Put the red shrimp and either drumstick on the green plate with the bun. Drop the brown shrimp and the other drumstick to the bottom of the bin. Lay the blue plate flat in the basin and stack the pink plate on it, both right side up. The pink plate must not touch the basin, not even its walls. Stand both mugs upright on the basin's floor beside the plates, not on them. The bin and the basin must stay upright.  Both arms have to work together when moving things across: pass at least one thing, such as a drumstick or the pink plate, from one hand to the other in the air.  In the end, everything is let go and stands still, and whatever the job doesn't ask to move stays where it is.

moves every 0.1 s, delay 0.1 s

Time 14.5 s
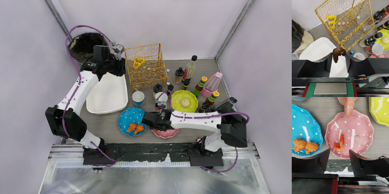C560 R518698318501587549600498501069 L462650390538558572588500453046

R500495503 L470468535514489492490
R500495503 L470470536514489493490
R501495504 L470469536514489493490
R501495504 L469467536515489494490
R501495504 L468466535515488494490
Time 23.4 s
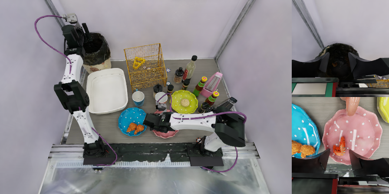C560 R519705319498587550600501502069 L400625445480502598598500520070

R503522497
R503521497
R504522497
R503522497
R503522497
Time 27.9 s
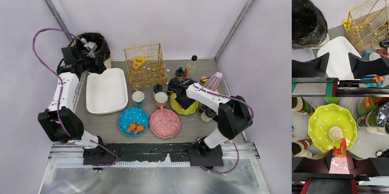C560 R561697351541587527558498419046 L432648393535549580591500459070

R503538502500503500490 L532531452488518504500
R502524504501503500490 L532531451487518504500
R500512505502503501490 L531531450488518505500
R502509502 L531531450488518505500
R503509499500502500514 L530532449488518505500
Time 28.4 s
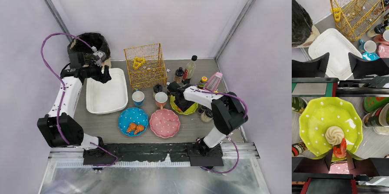C560 R561705352541587527557499418046 L440655381544559568583502445070

R504509498499502499514 L529531450488518505500
R504509497499502499514 L527531450488517505500
R504509497 L526532450488517506500
R504494497498502499500 L524531451488516506500
R505479497498502499500 L521530453489515507500
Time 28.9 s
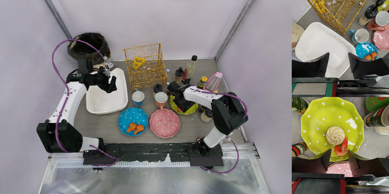C560 R560706352541587528557500418060 L450663367550568553572501431070

R505474497498502499500 L515526460490512506500
R503461499 L514526460491511506500
R503455498 L514526459491511507500
R504461496 L513525462491510506500
R505475495498502499500 L515526459490511507500
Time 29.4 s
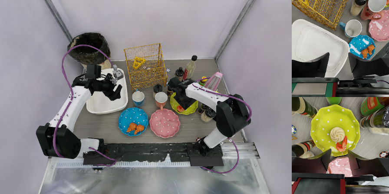C560 R560695353540587529557501418060 L456669357551575542562502422070

R506489493497502498500 L515527458490512508500
R506498493497502498500 L517531452490514509500
R504498496 L517532449489514509500
R503498498 L515532450490514510500
R502498499 L514531451490513511500
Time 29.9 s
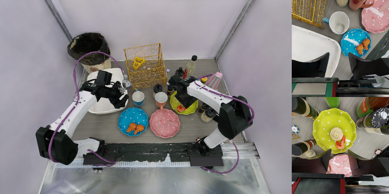C560 R561691352541587527557499418060 L463674348550580532552502414070

R502498500 L514531451490513511500
R502498500 L513531451490512511500
R502498500 L511531451491511512500
R502498500 L510531452491510512500
R502498500 L503524463492506509500
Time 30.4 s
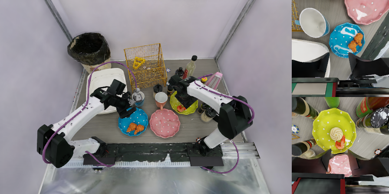C560 R561691352541587527557499418060 L472682334546587519534503406070

R502498500 L501523468493505509500
R501498501 L500522471494503508500
R501498501 L501524469494504509500
L500521473493504507500
L497521479494502506500
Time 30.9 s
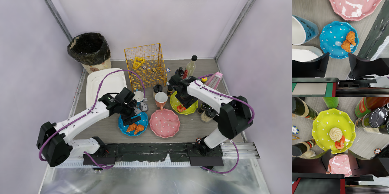C560 R561690352542587526555498417060 L477688324539591512523503403070

L495521483494500506500
L495524482494501506500
L495523482494501506500
L495522483494501505500
L495521483494501505500
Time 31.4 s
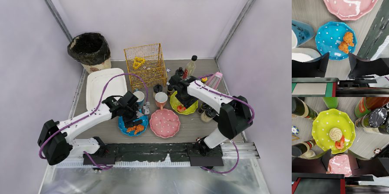C560 R561690352542587526555498417060 L478691322537592511521503402070

L495521483494502505500
L494520483494501505500
L493518485494501505500
L492515486495500505500
L491514487495500505500
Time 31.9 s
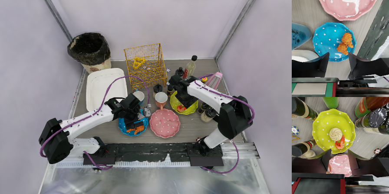C560 R561690352542587526555499417060 L479694320536593510519503402070

L490513487495500505500
L490513487494500504500
L490513486494500504500
L490513486494500504500
L490513486494500504500
L490513486494500504500
L490513486494500504500
L491511487494500504500
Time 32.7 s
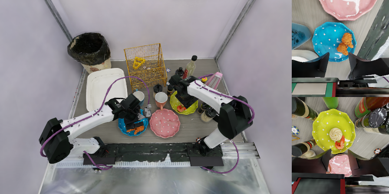C560 R561690352542587526555499417060 L479695320535593510519503402070

L495506491496500503500
L497503493497501502500
L498502494497501501500
L497502494497501501500
L497502494497501501500
L497502494497501501500
L497502494497501501500
L497502494497501501500
L497502495
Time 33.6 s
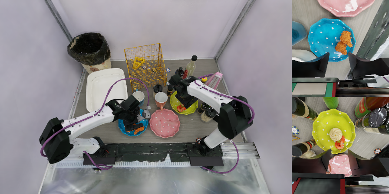C560 R561690352542587526555499417060 L478696318534594508520501402070

L498502496
L499501498
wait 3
L499504499
L498506499
L498507500
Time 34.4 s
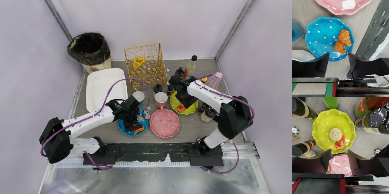C560 R561690352542587526555499417060 L477697317533594505519499402070

L500508501
L503508503
L504507504
L505507505
L505507506503500498500
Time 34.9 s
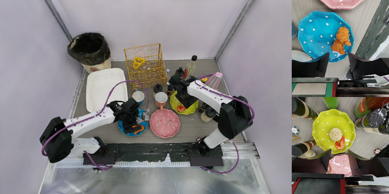C560 R561690352542587526555499417060 L475701315531595503519497402070

L506506506503500498500
L505507506503500498500
L505507506503500498500
L505506506503500498500
L505507506503500498500
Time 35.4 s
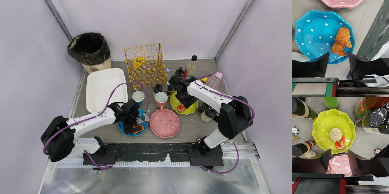C560 R561690352542587526555499417060 L475704315531595504519497402070

L505507507503500498500
L505506506503500498500
L505507506503500498500
L505507506503500498500
L505507506503500498500
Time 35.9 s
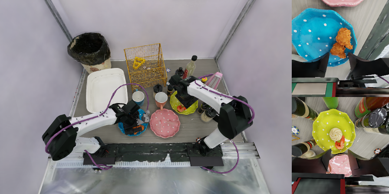C560 R561690352542587526555499417060 L475706315531595503519497402070

L505507506503500498500
L505507507503500498500
L505506507503500498500
L505507506503500498500
L500500500500500500500
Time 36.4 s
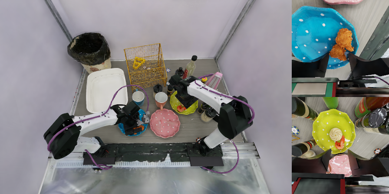C560 R561690352542587526555499417060 L475709315531595503519497402070

hold
L500499500
L500498500
L500497500
L500496500
L500495500
L500494500
L500494500
L499494500500500500460
L500494500500500500460
L500494500500500500460
L501494501501500499460
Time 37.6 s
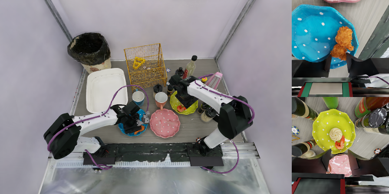C560 R561690352542587526555499417060 L475709315530595503519497402051

L501494501501500499460
L501494501501500499460
L501494501
L501494501
L502494502
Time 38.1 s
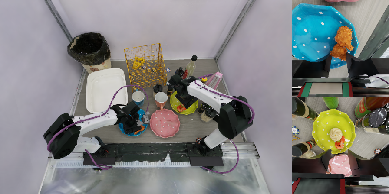C560 R561690352542587526555499417060 L475709314530595502519497402051

L503495503
L504496504
L504497504
L504497504
L504497504
L504497504
L504497504
L504497504
L504497504
L504497504
L504497504
L504498503
L503498503
L503498503
L503498503
L503498503
L503498503
L503498503
L503498503
L502499502
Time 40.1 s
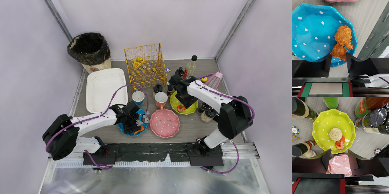C560 R561690352542587526555499417060 L475708315530595503519497402051

L502500502
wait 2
R495498498500495500500 L501486501
R490496496499490501500 L501472501
R484494493499485501500 L497460506500498498490
R479493490498480501500 L491456509500496498490
